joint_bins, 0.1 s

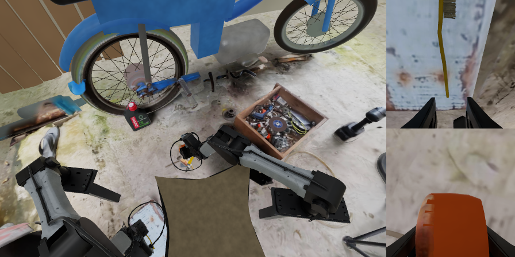R joints 55 202 130 18 -3 21, 300 49 53, 28 52 -81, 62 -74 -26, 54. L joints -125 167 64 5 -1 7, -141 195 129, 9 10 -99, -74 67 0, 31. Camera -100 -76 1030, 49 8 -87, 11 -99 -3

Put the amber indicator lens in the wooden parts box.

128 118 114 132 128 128 127 128 128 128 128 128 128 81
